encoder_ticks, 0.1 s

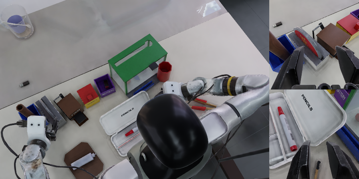R joints -13 -93 52 -27 46 -13 19, 194 -110 69, 32 74 -60, 93 -36 5, 21. L joints 15 79 18 -13 -62 24 -29, 294 253 141, 74 -42 -52, -51 -86 -4, 43. Camera -51 124 968, 34 -19 -92, -49 -87 0
1902,994,2639,1735,2574,1896,2265,21,2219,2945,2249,1905,1346,2327,1721,43

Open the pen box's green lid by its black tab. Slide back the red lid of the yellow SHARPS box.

1927,988,2630,1730,2602,1834,2208,21,2100,2986,2140,1856,1298,2398,1760,44
